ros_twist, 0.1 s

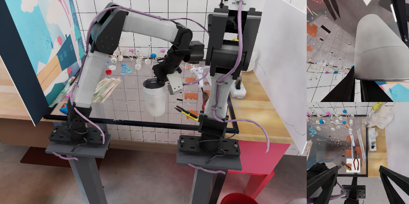R 277 -270 322, 48 1 -88, 1 -100 -1, 90. L 246 -42 133, 33 35 -88, -69 72 3, 9. Camera -528 -109 635, 78 10 -62, 12 -99 -1

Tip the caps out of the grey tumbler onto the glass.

right_twist: {linear: {x: 0.000, y: 0.000, z: 0.000}, angular: {x: 0.00, y: 0.00, z: 0.00}}
right_gripper: {position: 0.090}
left_twist: {linear: {x: -0.011, y: 0.113, z: 0.074}, angular: {x: -0.78, y: 0.65, z: 0.84}}
left_gripper: {position: 0.000}
